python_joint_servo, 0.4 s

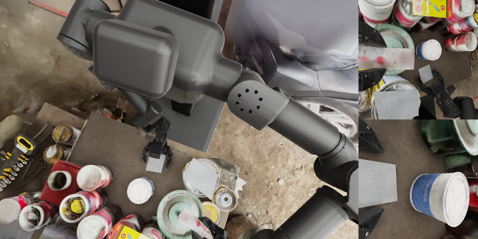R joints 3 -17 64 -93 -35 12 -53, 281 33 7, 71 13 -69, 21 -98 2, 104. L joints -56 79 -63 -104 23 9 -74, 390 297 294, -7 -51 -85, -99 12 0, 45. Camera 226 147 1069, -20 -9 -97, -42 91 0
right.servo_j([0.049, -0.294, 1.118, -1.622, -0.609, 0.204, -0.923])
right.gripper.move(0.104)
left.servo_j([-0.977, 1.379, -1.100, -1.822, 0.404, 0.165, -1.286])
left.gripper.move(0.045)

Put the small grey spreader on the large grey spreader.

right.servo_j([0.063, -0.308, 1.124, -1.653, -0.604, 0.204, -0.939])
right.gripper.move(0.080)
left.gripper.move(0.027)
